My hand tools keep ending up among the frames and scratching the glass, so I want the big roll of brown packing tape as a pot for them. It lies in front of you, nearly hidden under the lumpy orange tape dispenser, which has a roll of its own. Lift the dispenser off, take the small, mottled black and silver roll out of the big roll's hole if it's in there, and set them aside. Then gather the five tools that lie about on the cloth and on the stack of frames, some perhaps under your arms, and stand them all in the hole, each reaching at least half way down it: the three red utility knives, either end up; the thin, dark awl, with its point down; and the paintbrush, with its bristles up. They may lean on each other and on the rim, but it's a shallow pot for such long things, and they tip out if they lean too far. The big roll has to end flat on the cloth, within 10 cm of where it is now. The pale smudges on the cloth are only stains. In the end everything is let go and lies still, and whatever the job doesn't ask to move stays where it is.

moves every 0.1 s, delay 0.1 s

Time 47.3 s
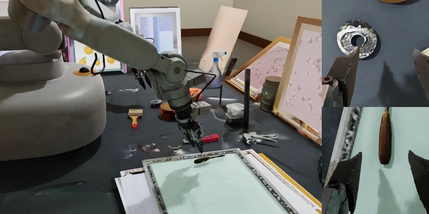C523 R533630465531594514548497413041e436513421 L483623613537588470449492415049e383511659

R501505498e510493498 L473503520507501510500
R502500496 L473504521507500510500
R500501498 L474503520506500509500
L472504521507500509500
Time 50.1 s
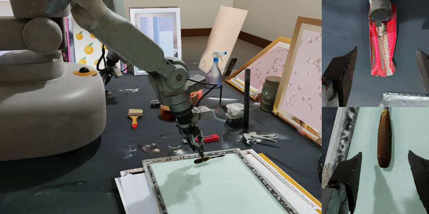C523 R533633465531594514548497412041e447504419 L420639662459589522452500412053e439485657

L495507503e518505485
Re507492499 L498504503
Re507493499 L499501504
Le504500496
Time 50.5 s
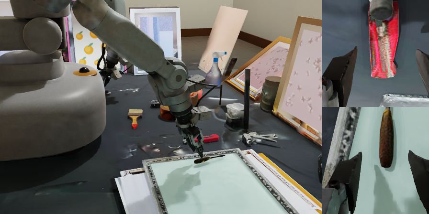C523 R533633465531594514548497412041e448503419 L419640662459588523452500412053e442486654

Le504500496
hold
hold
hold
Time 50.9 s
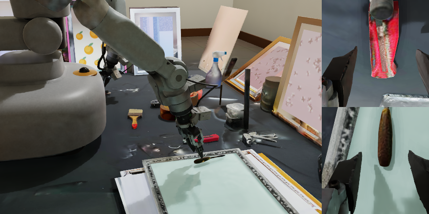C523 R533633465531594514548497412041e449502419 L419640662459588523452500412053e443486654

hold
hold
hold
hold
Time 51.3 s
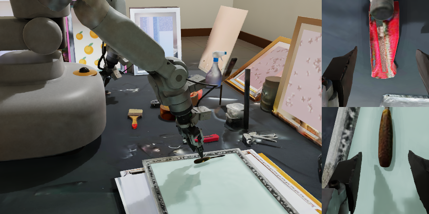C523 R533633465531594514548497412041e449502420 L419641662459588523452500412053e443486653

hold
R501509500500501500500 L496510502
R502518500500502500500 L492519505
R501520500 L489518505
R501516499 L494514505e506513488
R501508498499501500460 L498508502500500500460e508507490
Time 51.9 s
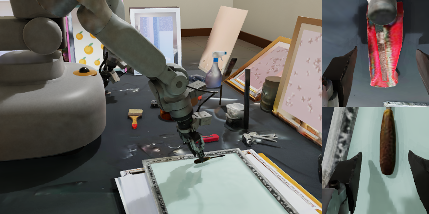C523 R534639466531594514547497412041e450505422 L416647664459588522453500412053e443491651

R501503499500501500460 L499502502500500501460
R500501499500500500470 L497500502500500501460
R500501499500500500486 L498500501500500500470
R500501499500500500486 L497500500500500500470
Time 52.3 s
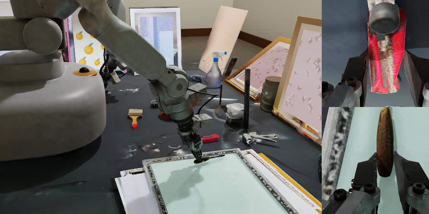C523 R534639466531594513546497411015e450506423 L416648664459588522453500412030e444492649

R499501500500500500486 L497500500500500500470
R499490500 L498488500
R499478500 L498477500
R502470501 L500472500
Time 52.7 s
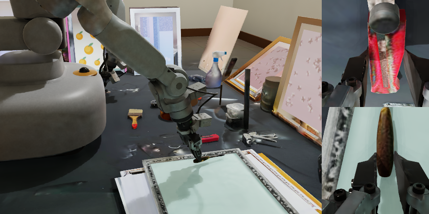C523 R534637465531594513546497411015e450505422 L416645665459588522453500412030e444490650

R502470503 L499472498e509473503
R502481504e502486493 L498483498e509484498
R501492503e504492497 L499494499
R500499502 L499499498
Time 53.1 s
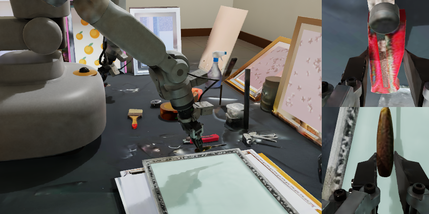C523 R534628465531594513546497411015e449499418 L415636665458588522453500412030e446481652

hold
hold
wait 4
L511494492498501496490
L522488483495501492490
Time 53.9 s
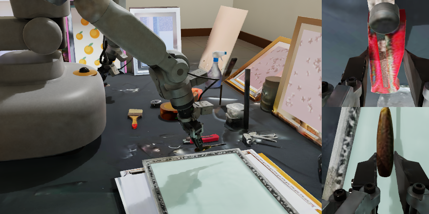C523 R534628465531594513546497411015e450499418 L417635663461589522452500412030e446479653

L526485478493500490490
L514490485495500494490
L514490485495501494490
L521488482494501491490
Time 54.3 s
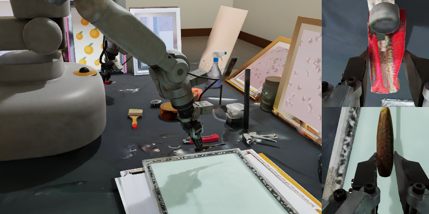C523 R534628465531594513546497411015e450499418 L425631657471594515451499413030e445472656

L526485479493500489490
L514490485495500494490
L514491485496501494490
L522489481494501491490
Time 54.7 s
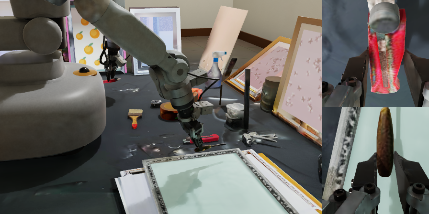C523 R534628465531594513546497411015e450499418 L434626650484598508450498413030e442465659

L526487478493501490490
L515492486495500494490
L516492485495500494490
L523490481494501491490
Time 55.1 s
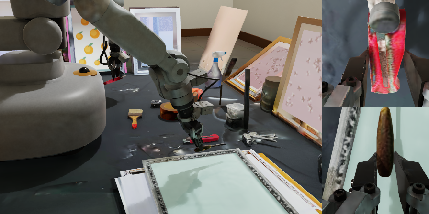C523 R534628466531594513546497411015e450499418 L442622644495600500449498414030e439461662

L528488477493501489490
L516492485495500493490e488497508
L517493485495500493490e487499508
L524492481494501491490
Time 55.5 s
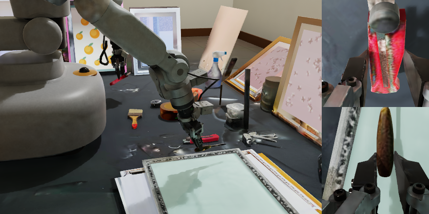C523 R534628466531594513546497411015e450499418 L450618637507599492448497415030e435459664

L530490476493501489490
L530490477493501489490
L529491477492501489490
L528492478493501489490e489508506
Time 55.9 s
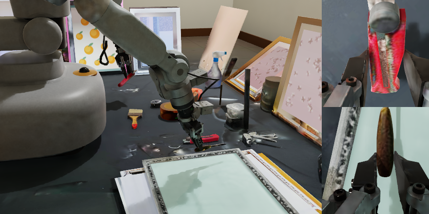C523 R534628466531594513546497411015e450499418 L461614629521596483446497416030e432459666

L527494479493500489490e490511505
L529495478492500489490
L528496479493501489490
L528497480494501489490
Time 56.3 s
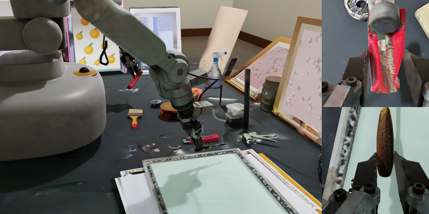C523 R534628466531594513546497411015e450499418 L473611619538588472445497417030e430464667

L529497479493501489490
L529497480493501490490
L529498480493501489490e499521498
L529499478493501489490e499524497
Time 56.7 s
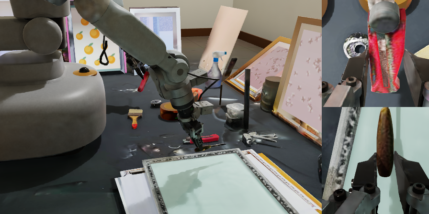C523 R534628466531594513546497411015e450499418 L484610610550578462443497418030e431470665

L528500481493500489490
L530500481494501489490
L529501480494501489490
L529500481494501489490e497530493
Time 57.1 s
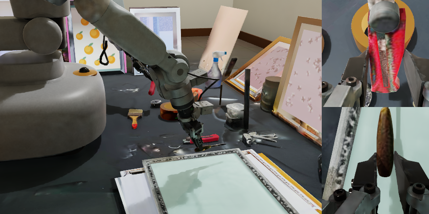C523 R534628466531594513546497411015e450499418 L495609601561565454441498419030e432480662

L529502482494501490490e493532493
L529502484494500490490
L526502485495500491490
L517502489497500494490e493522494
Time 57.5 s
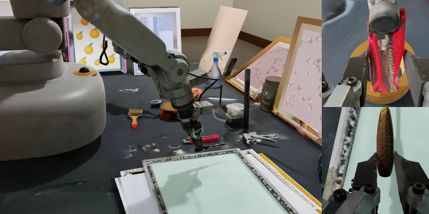C523 R534628466531594513546497411015e450499418 L505610593569551448440499420030e432491659

L514504494e488518498
L512505496
L512504495
L509503494
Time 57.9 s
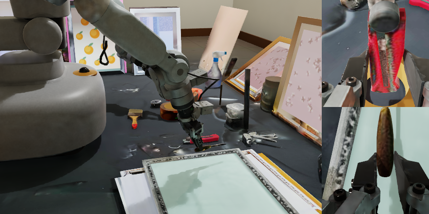C523 R534628466531594513546497411015e450499418 L510612590570549448440500420030e431497657

L507503496e491511499
L506503498500500500490e488512500
L506502499
L507502499500500499490
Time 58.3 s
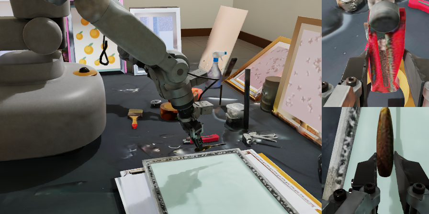C523 R534628466531594513546497411015e450499418 L513613589570549448440500420030e429500656

L506503497
L503502499e495507499
L502501501e493505501
L501500503
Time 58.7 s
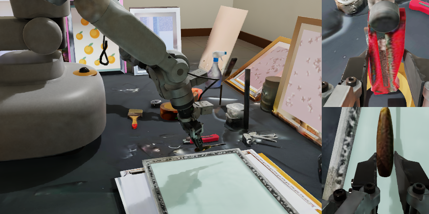C523 R534628466531594513546497411015e450499418 L514613587570548447440500420030e429501655

L500500502
L500501502
hold
hold
